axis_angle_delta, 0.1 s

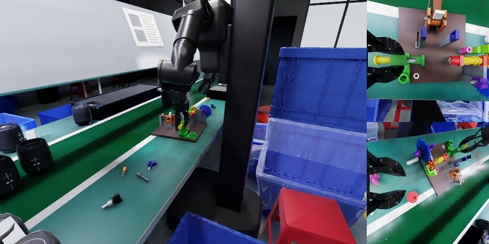R 145 -310 191, 23 52 -82, 91 -42 -1, 36. L 98 127 105, 3 -26 -97, -99 -11 0, 26. Camera -341 1039 533, 40 -83 -38, -90 -43 0

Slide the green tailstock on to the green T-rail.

right position: 0.0 0.0 0.0; rotation: 0.19 0.28 0.94 0.1; gripper: 3.7
left position: 0.1 -0.6 0.0; gripper: 0.0
